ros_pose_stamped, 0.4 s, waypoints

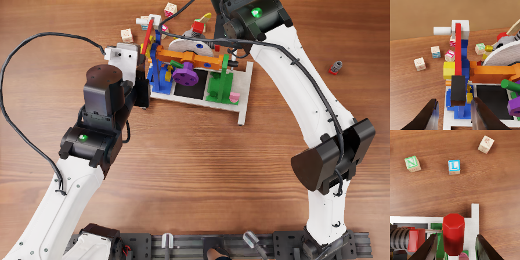R 472 -67 234, 53 -11 -84, -18 -98 2, 32. L 381 165 247, 87 -17 -47, -19 -98 0, 29. Camera 37 35 886, 30 0 -95, -1 -100 -1
right_pose: {position: {x: 0.4717, y: -0.0668, z: 0.2344}, orientation: {x: 0.956, y: -0.085, z: 0.278, w: 0.035}}
right_gripper: {position: 0.0324}
left_pose: {position: {x: 0.3809, y: 0.1650, z: 0.2468}, orientation: {x: 0.852, y: -0.083, z: 0.515, w: 0.047}}
left_gripper: {position: 0.0291}

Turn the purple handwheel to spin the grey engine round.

right_pose: {position: {x: 0.4623, y: -0.0629, z: 0.2587}, orientation: {x: 0.950, y: -0.088, z: 0.297, w: 0.030}}
left_pose: {position: {x: 0.3714, y: 0.1657, z: 0.2465}, orientation: {x: 0.856, y: -0.085, z: 0.508, w: 0.052}}
left_gripper: {position: 0.0303}
